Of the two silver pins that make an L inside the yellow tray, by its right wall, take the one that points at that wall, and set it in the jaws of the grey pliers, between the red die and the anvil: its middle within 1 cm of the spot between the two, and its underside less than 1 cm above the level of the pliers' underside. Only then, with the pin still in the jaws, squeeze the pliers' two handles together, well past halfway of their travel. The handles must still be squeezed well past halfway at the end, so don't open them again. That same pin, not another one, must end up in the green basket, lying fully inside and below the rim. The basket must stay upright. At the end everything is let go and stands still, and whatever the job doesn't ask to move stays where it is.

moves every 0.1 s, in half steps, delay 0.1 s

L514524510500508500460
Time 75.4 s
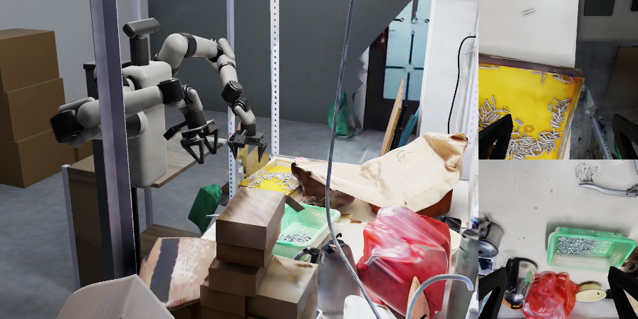C520 R476637632529595489534501594089e387603602 L506672722498600501406498533083e475584790

L529550515497518499460
L529560524500518500460
L524560526500518500460
L528556520499518498474
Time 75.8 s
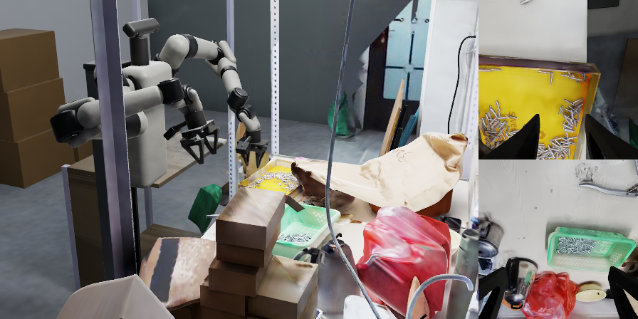C520 R476637632529595489534501594089e387603602 L512681726499600501410499543025e475586791

L525552517500516500489
L516534509498512501500e508508493
L512526498497510499500e507508491
L512524498497508499500
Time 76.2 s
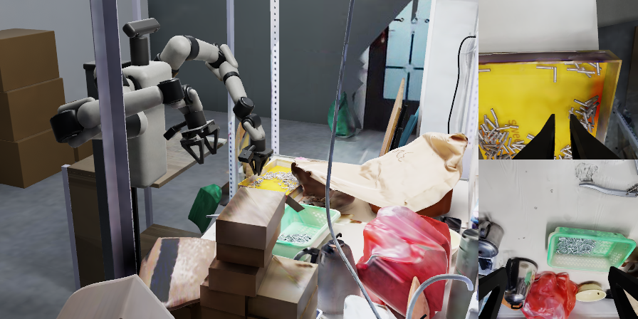C520 R476637632529595489534501594089e387603602 L515689730500600502414499550013e475588790

L507526495498506501500
L503524497498506501500
L506514494
L506510492
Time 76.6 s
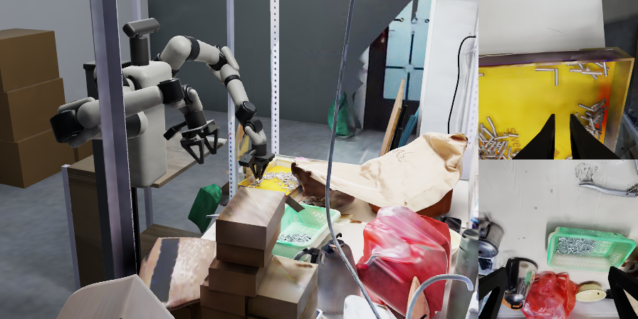C520 R476637632529595489534501594089e387603602 L516693730499600501415498553013e476590790

L505510490
L502510489
L503510490
L503510490
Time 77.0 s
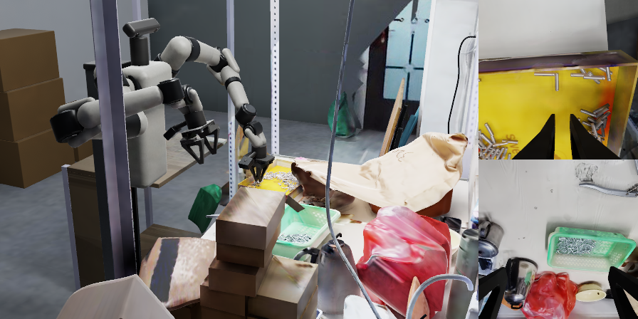C520 R476637632529595489534501594089e387603602 L516695730499600501416499554013e477592789

L504510492
L504504492
L504500494
L504500494
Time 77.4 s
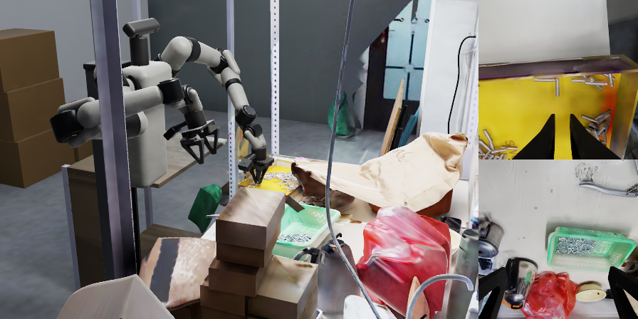C520 R476637632529595489534501594089e387603602 L516697729499600501416499554013e477593789

L504500494
L504498494
L503498497
L503498497
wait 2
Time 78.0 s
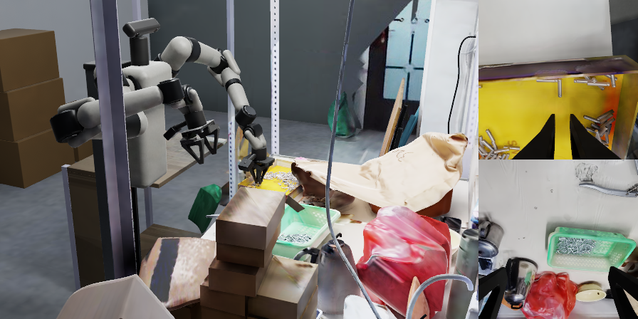C520 R476637632529595489534501594089e387603602 L516696728499600500416499554013e478593788

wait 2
L499514498
L499524496
L497524497
L497518497500498500500
L500516500
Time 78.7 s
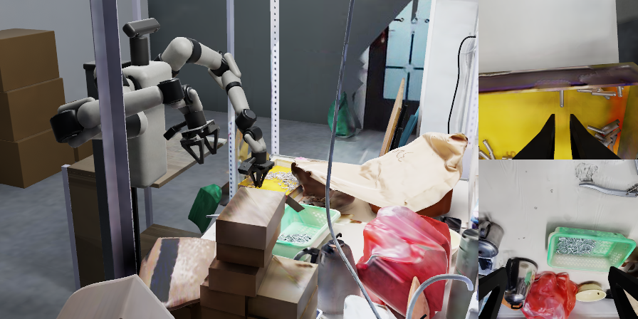C520 R476637632529595489534501594089e387603602 L516700728500600500416500554013e478596788

L498514501
L498512501
L500510500
L500512500
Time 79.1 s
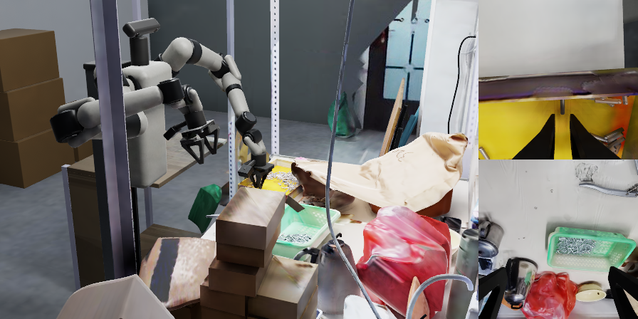C520 R476637632529595489534501594089e387603602 L516702727500600500416500554013e479597787

L500508500
L500506500
L500506500
L501506502
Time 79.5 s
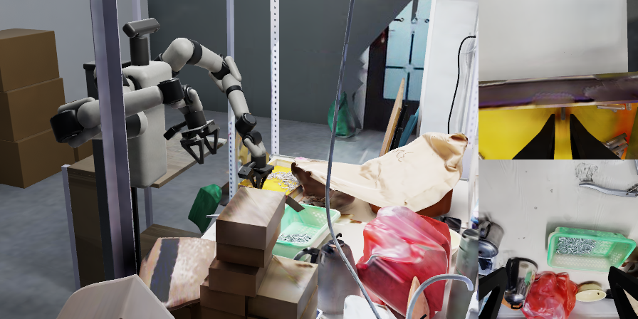C520 R476637632529595489534501594089e387603602 L516704727500600500416500554013e479598787

L499506503
L501504502
hold
hold
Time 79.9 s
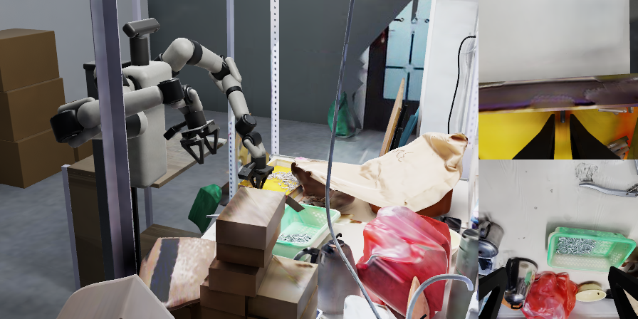C520 R476637632529595489534501594089e387603602 L516704727500600500416500554013e479599787

hold
hold
L500500500
L500500500500498500493
L500500500501498502493
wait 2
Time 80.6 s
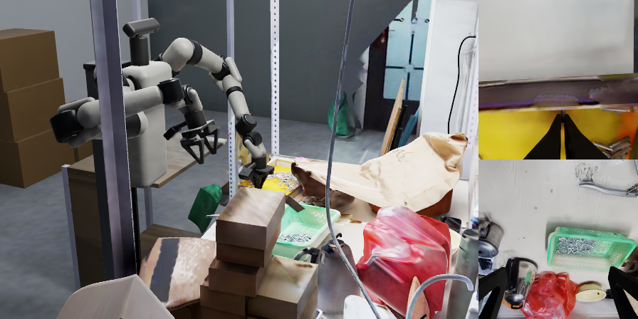C520 R476637632529595489534501594089e387603602 L516704727500600500415500553003e479599787

L496500499
L496500499
L496500499
hold
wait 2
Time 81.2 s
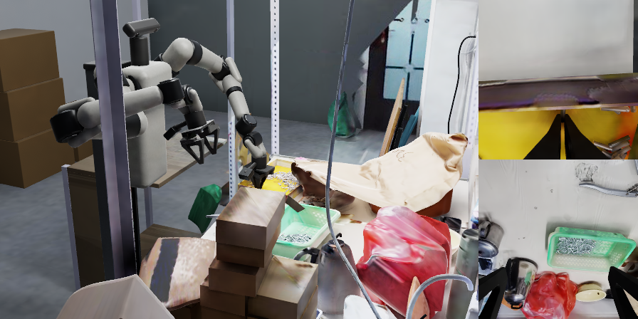C520 R476637632529595489534501594089e387603602 L515704727499600500415499553003e479596787

hold
L500464500
L500428500
L498426482501514496500
L495450468502528495500
L479480452502538499500
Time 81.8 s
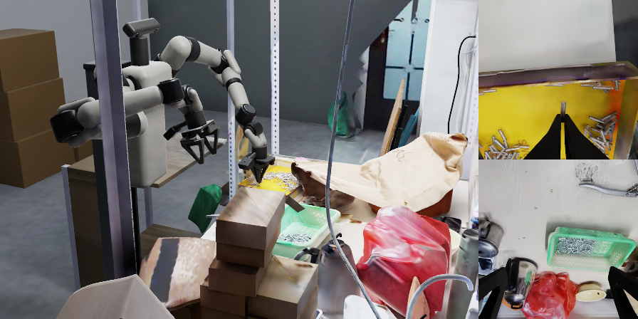C520 R476637632529595489534501594089e387603602 L515693725500600501419499559003e479593787

L477488436498540501500
L481494433497540499500
L481500433499540498500
L479506433499538498500
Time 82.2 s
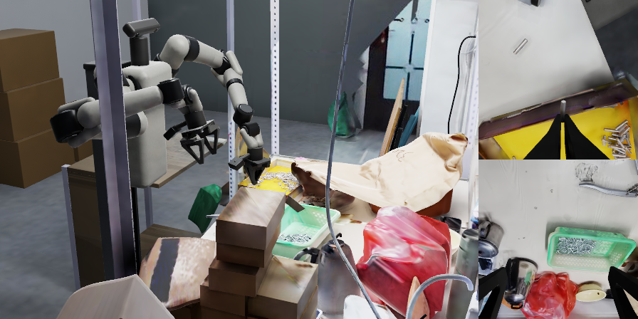C520 R476637632529595489534501594089e387603602 L511692711499600500438499579003e482594783

L482506436499538498500
L482506436501538497500
L482506436501538497500
L483504438500536500500
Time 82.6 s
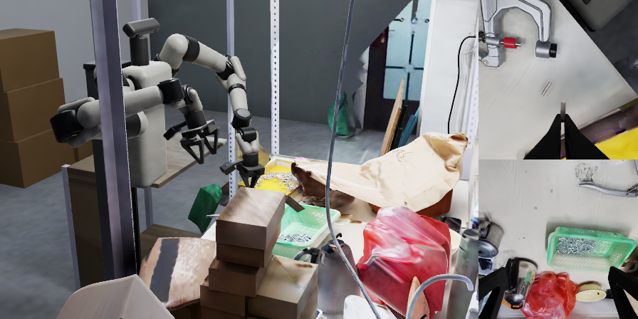C520 R476637632529595489534501594089e387603602 L507693699500600500460499592003e486598776

L484504448500530500500
L491504461499524498500
L496502476499514498500
L497508486501510497500
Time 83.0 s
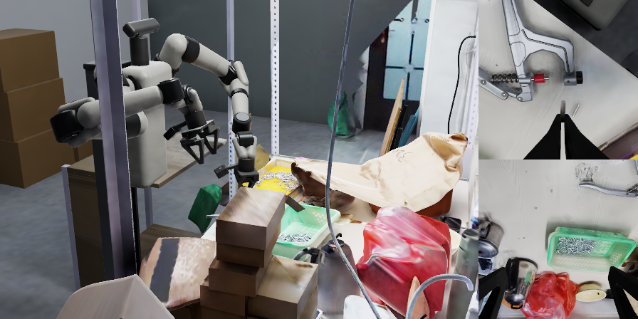C520 R476637632529595489534501594089e387603602 L504693690499600500475500597003e489601770

L499514490501510497500
L494518489499510498500
L494514494500506500500
L493514498
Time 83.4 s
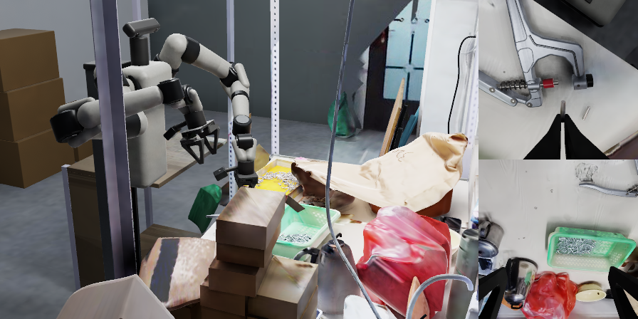C520 R476637632529595489534501594089e387603602 L504695688500600500479499598003e490602768

L496514499
L496516499
L496516501
L497514499
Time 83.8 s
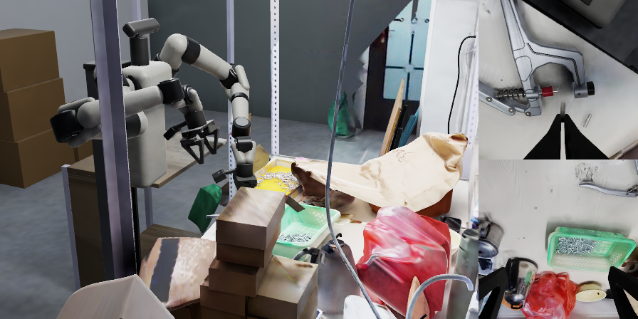C520 R476637632529595489534501594089e387603602 L503698688499600501480499598003e490604767

L497512499
L497510499
L500506500
L502504499
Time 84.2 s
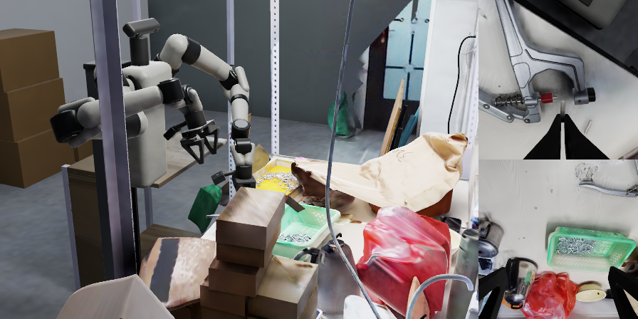C520 R476637632529595489534501594089e387603602 L502699688499600501480499598003e490605767

hold
hold
hold
hold
hold
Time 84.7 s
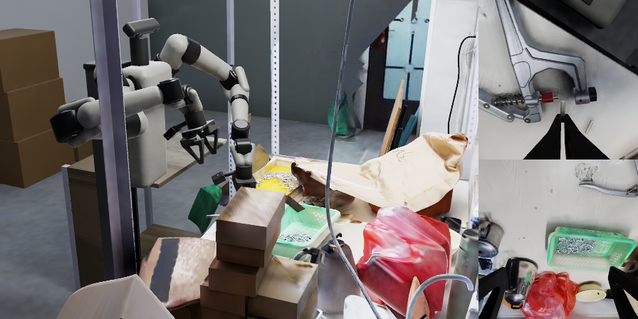C520 R476637632529595489534501594089e387603602 L502699688500600501480499598003e490605767

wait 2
L501512504
L502520506
L500520506
L496516501
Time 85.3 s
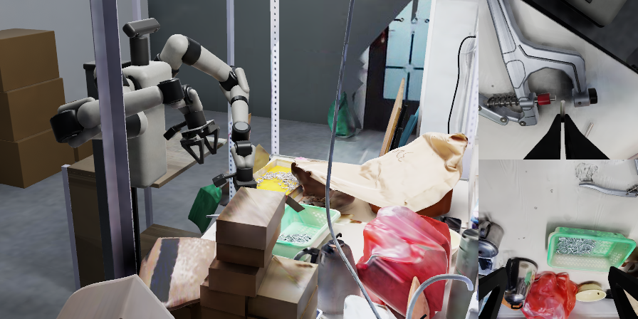C520 R476637632529595489534501594089e387603602 L503702689500600501479499598003e490606767

L497512499
L498510501
L498510501
L498510501
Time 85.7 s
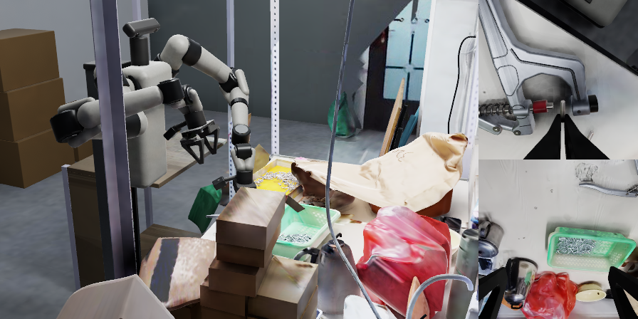C520 R476637632529595489534501594089e387603602 L503704689500600501480499598003e490607767

L497510499
L497508499
L497506499
L497502499500500500507
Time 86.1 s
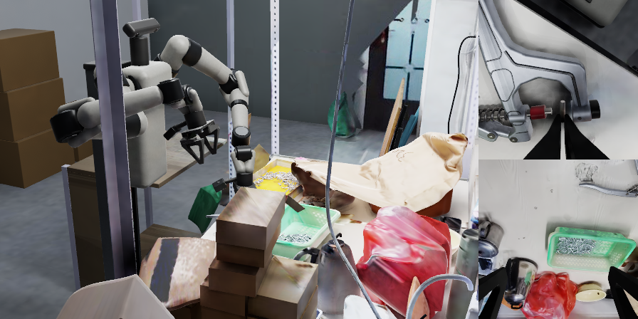C520 R476637632529595489534501594089e387603602 L503706689500600501480499598003e490608766

L497500499500500500507
L498500501500500500505
hold
hold
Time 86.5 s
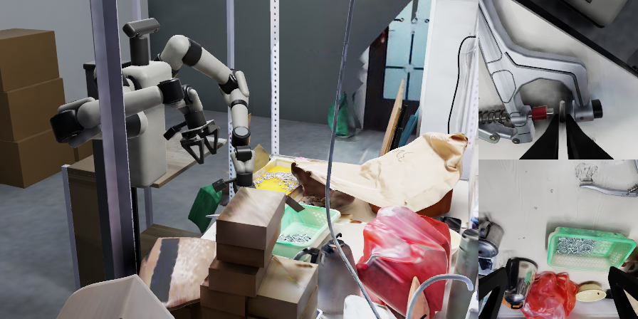C520 R476637632529595489534501594089e387603602 L503706689500600501480499598007e490607767

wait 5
L502490499
L504480499
L509462501
L511444502
L506456494500484500500
L498476484499468498500
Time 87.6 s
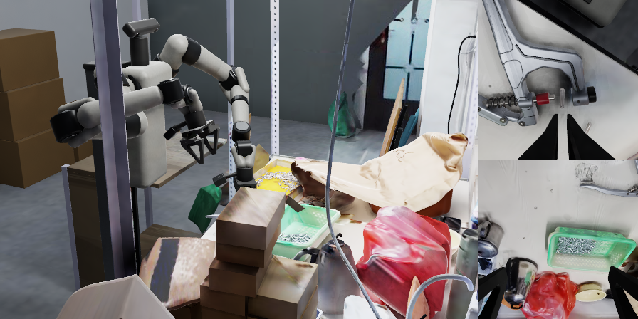C520 R476637632529595489534501594089e387603602 L505698689502600500473500596008e490606767

L486492479498462501540
L476494474498464501540
L476494474498462501540
L476494474499464503540
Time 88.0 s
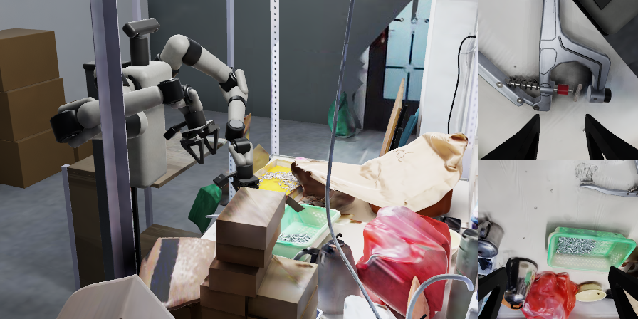C520 R476637632529595489534501594089e387603602 L503697684504600499448503585059e490609765

L474496475497464503539
L476494474497462503524
L476494473496462501509
L477494472496464501500
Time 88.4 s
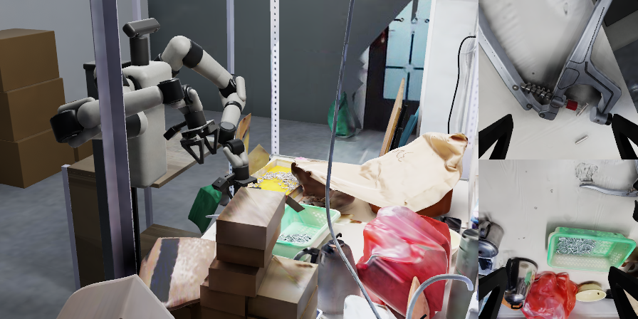C520 R476637632529595489534501594089e387603602 L500697681505600499427504568089e490615760

L479492469496464501500
L481494471496464501500
L488494477496478501500
L492500484496488501500
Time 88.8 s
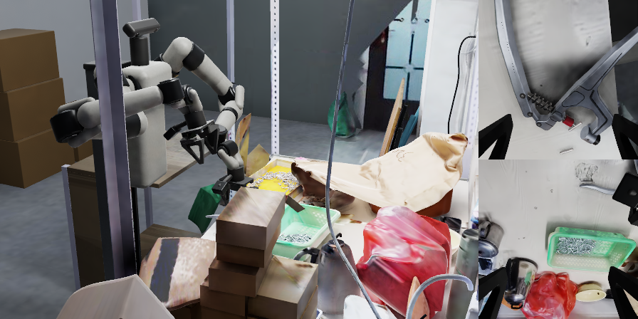C520 R476637632529595489534501594089e387603602 L496696676505600498416506554089e489620756

L497506491498490501500
L498510494500490500500
L499506492
L501506496
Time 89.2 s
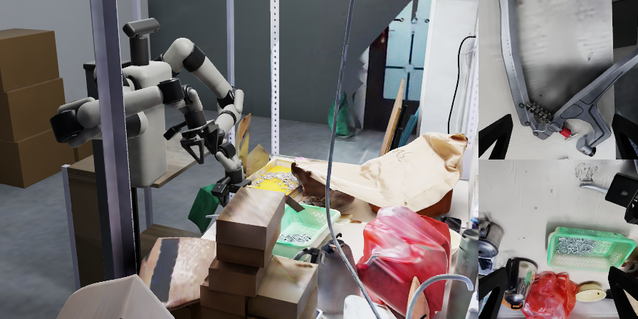C520 R476637632529595489534501594089e387603602 L496698675505600498414506550089e489623754

L501508497
L501510497
L502506495
L503502497
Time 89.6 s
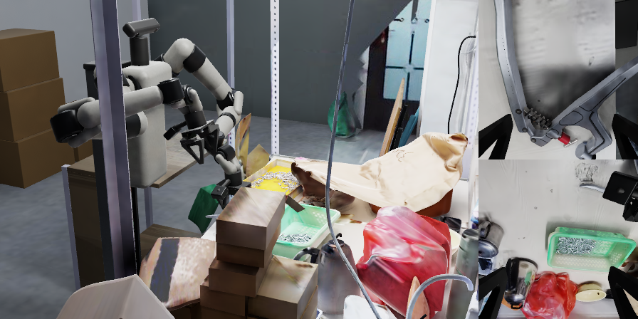C520 R476637632529595489534501594089e387603602 L495700675505600498413505549089e488624753

L505498496
L503496497
L503496497
L505496496
L503496497
L504498499
hold
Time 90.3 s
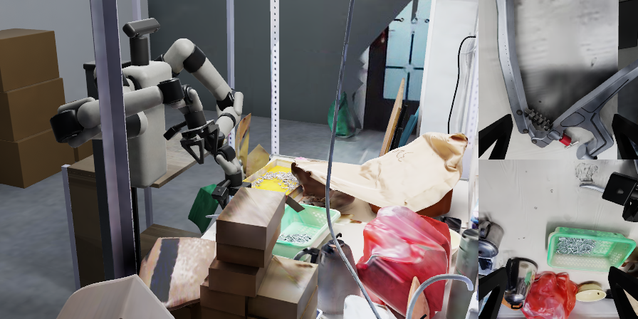C520 R476637632529595489534501594089e387603602 L496700675505600498413506549089e488624753

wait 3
L501504497
L502510495
L501514496
L499516496
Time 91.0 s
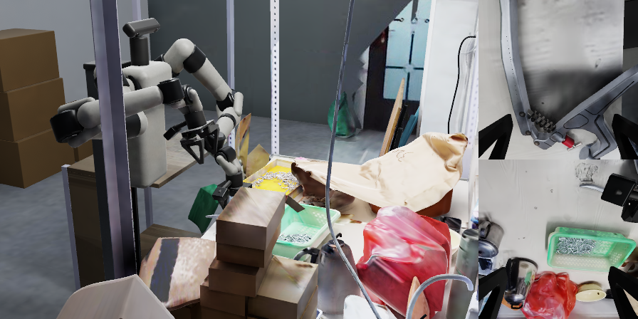C520 R476637632529595489534501594089e387603602 L496702674506600498413506549089e488625752

L503510497
L508506497
L509502495
L506502494
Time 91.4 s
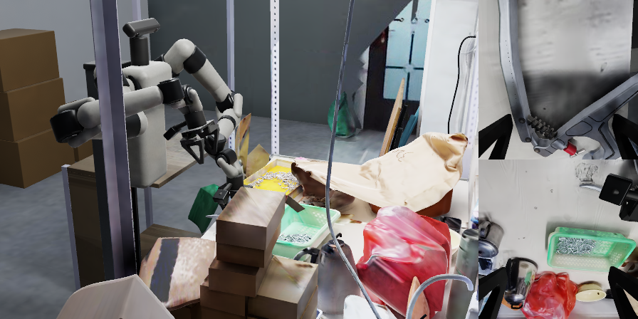C520 R476637632529595489534501594089e387603602 L497703674506600498413506549089e488626752

L503506497
L502510499
L501512502
L498512501
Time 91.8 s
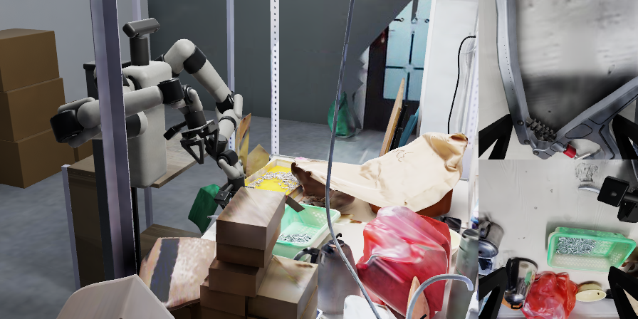C520 R476637632529595489534501594089e387603602 L498704673506600498413506549089e488626751

L496506501
L492502503
L489502506500498500491
L487502507500498500491
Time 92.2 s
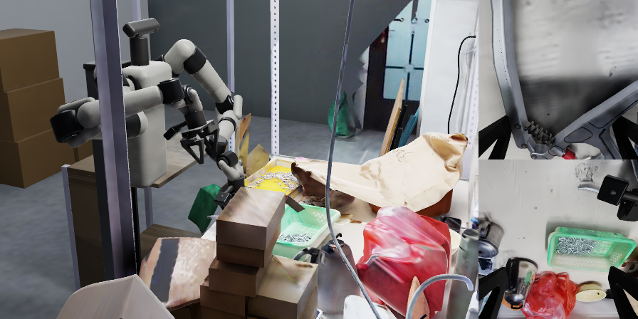C520 R476637632529595489534501594089e387603602 L497704673506600497413507549084e487627752

L487502507501500502493
L489504510503500501490
L487504511503500501491
L489504510503500501493
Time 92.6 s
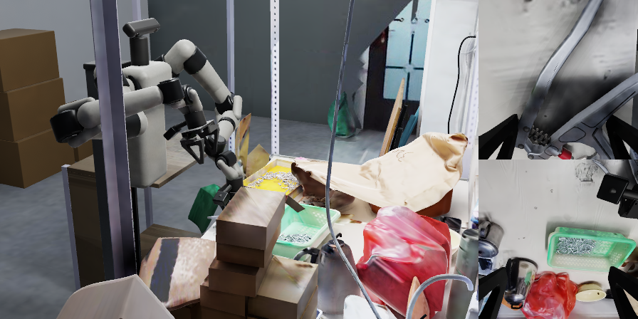C520 R476637632529595489534501594089e387603602 L496704673506600497413507549074e487627752

L493504509
L493504509
L493504509
L494504508503500501507
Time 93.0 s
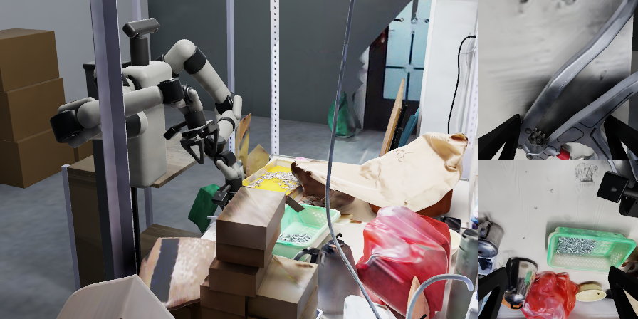C520 R476637632529595489534501594089e387603602 L496704673506600497413506549074e487627752

L496504508
L496504506
L498504505
L498504505
L497502503
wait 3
L498502501500500500516
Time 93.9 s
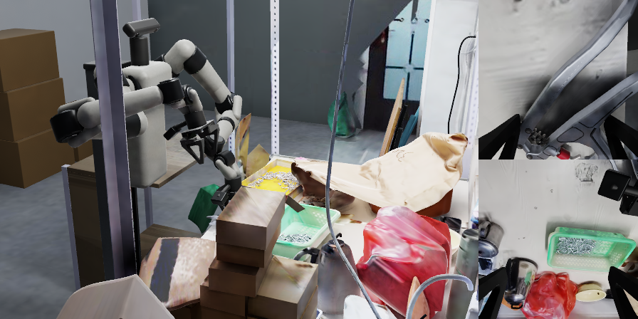C520 R476637632529595489534501594089e387603602 L495704674506600497413506549074e487627752

L500502500500500500516
L502500499498498501511
L507494495
L505496496
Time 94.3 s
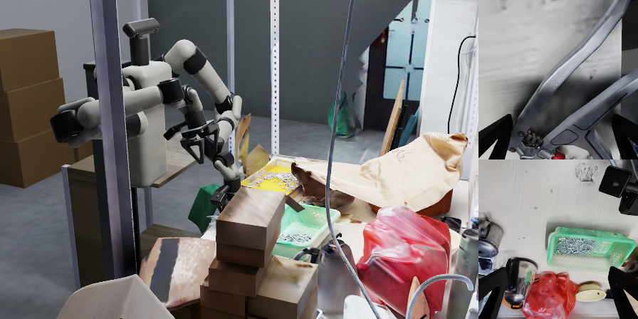C520 R476637632529595489534501594089e387603602 L495705675505600498413505549089e487627752

L506496498
L503496497
L503474497
L504450494
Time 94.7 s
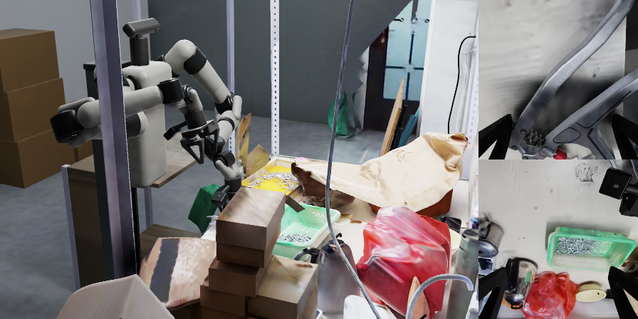C520 R476637632529595489534501594089e387603602 L495704675505600498413505548089e488625753

L507450502500516500500
L506468511502530499500
L504486524504536501460
L502490525505538502460
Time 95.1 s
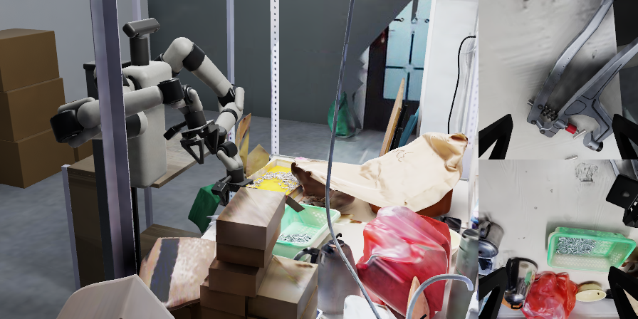C520 R476637632529595489534501594089e387603602 L497697675505600497421506561077e490618756

L507492525505538502460
L511496526505536502460
L511500526505536502473
L512502528505536502488
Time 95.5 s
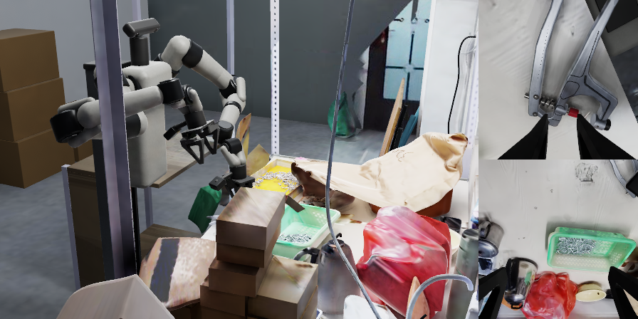C520 R476637632529595489534501594089e387603602 L499695678503600497440505579013e491611762

L515504531505536502500
L518504532505534502500
L519502529504534501500
L522500526504536499500
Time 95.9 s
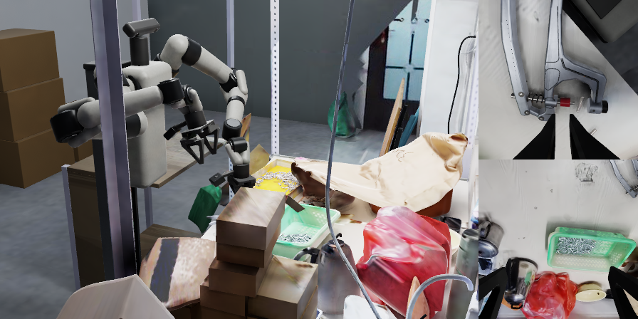C520 R476637632529595489534501594089e387603602 L501696684500600499461501592012e491606765

L525500523502536499500
L527498522502536499500
L520498514501520497500
L514504510501516497500
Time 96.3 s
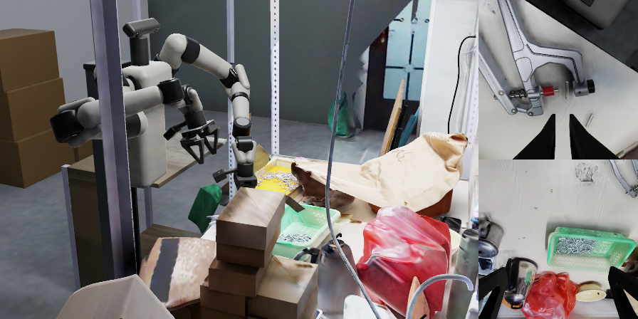C520 R476637632529595489534501594089e387603602 L504696688499600501482499598012e490603767

L508510506499518498500
L508508506499514498500
L503506501499508498500
L499508498
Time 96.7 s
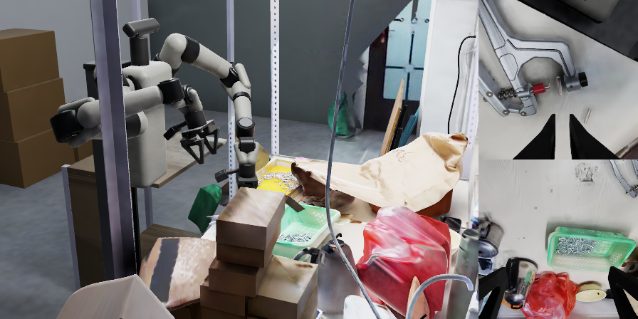C520 R476637632529595489534501594089e387603602 L505698689499600501489499599012e490602767

L497510499
L495512498
L492514496
L491514499
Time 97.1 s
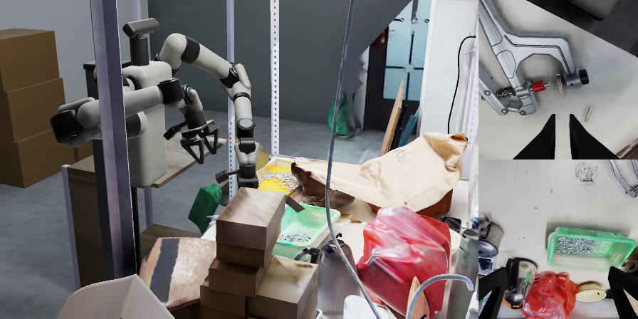C520 R476637632529595489534501594089e387603602 L505699689500600501489500599012e490603767

L494510500
L496506499
L497504499
L496504499
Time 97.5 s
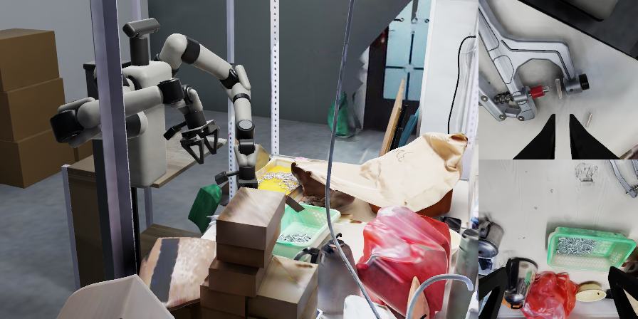C520 R476637632529595489534501594089e387603602 L505700690500600501490499599012e490603767

L497504497
L496502499
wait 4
L498508501500490500500
L497516499500480500500
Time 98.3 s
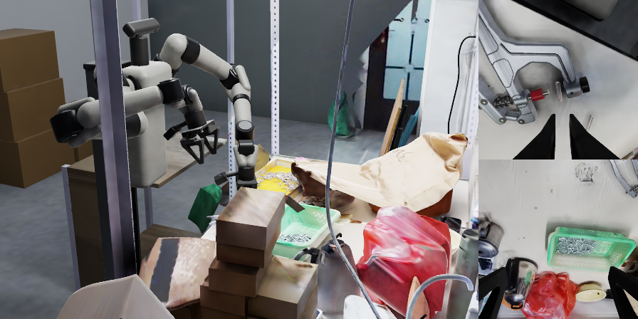C520 R476637632529595489534501594089e387603602 L505701690501600501486499599012e490604767

L494516500501484502500
L488512496499486503500
L492510496499478503500
L490510497499484503500
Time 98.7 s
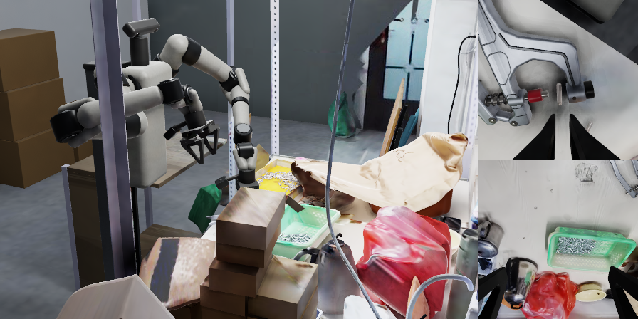C520 R476637632529595489534501594089e387603602 L505704690501600501474499597012e490606767

L490510495
L491506493
L492506494
L493506498
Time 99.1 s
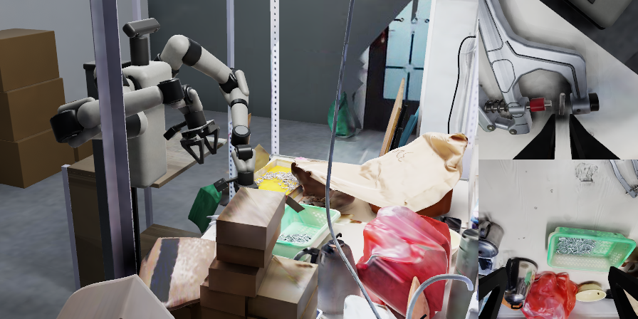C520 R476637632529595489534501594089e387603602 L504705689500600501473499596012e490608766

L495504498
L497506499
L497506499
L497506499
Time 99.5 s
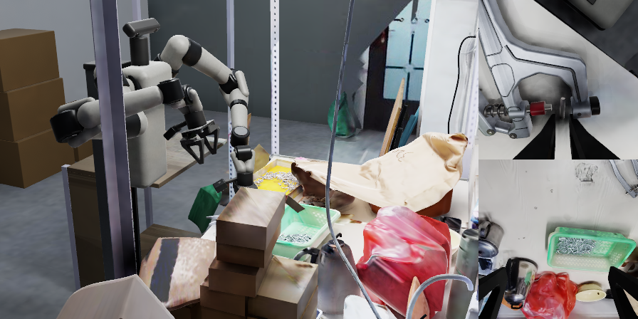C520 R476637632529595489534501594089e387603602 L503706689500600500473500596012e490608766

L497504499
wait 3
L500500500
hold
L500498500500500500494
L500498500500500500494
hold
